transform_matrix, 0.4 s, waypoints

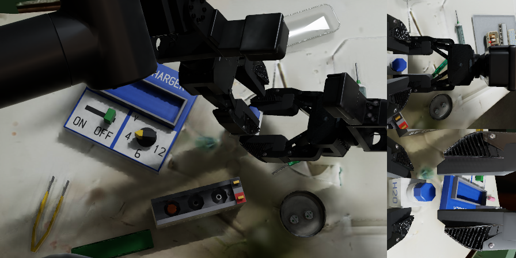R 415 -156 26, 20 79 -58, 97 -24 1, 42. L 415 -153 112, -15 -60 -79, -97 24 0, 39. Camera 139 7 857, 31 -8 -95, -2 -100 8
right matrix: 0.134 0.971 0.198 0.415 0.560 -0.239 0.793 -0.156 0.817 0.005 -0.576 0.026; gripper: 0.042
left matrix: -0.186 -0.972 -0.146 0.415 -0.766 0.237 -0.598 -0.153 0.616 0.001 -0.788 0.112; gripper: 0.039

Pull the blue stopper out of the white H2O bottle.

right matrix: 0.133 0.971 0.199 0.415 0.560 -0.239 0.793 -0.156 0.817 0.006 -0.576 0.026; gripper: 0.031
left matrix: -0.199 -0.969 -0.145 0.416 -0.762 0.246 -0.599 -0.151 0.616 -0.008 -0.788 0.079; gripper: 0.040
